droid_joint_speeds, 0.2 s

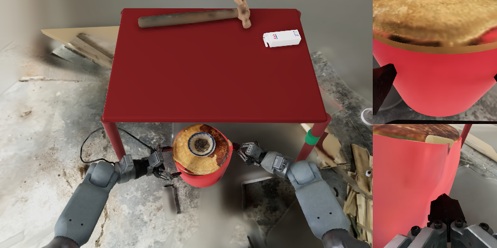R joints -39 67 -2 42 5 36 -42, 566 -95 135, 48 81 -33, 87 -39 32, 0. L joints 50 -63 -5 -58 -13 -15 53, 491 81 136, 37 -85 -38, -91 -41 1, 97. Camera 124 41 1173, 45 2 -89, 5 -100 0

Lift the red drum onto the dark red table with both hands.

[-0.07, -0.08, 0.01, 0.24, 0.01, -0.18, 0.02, 1.00, 0.05, 0.03, -0.03, -0.11, -0.01, 0.05, 0.00, 0.09]
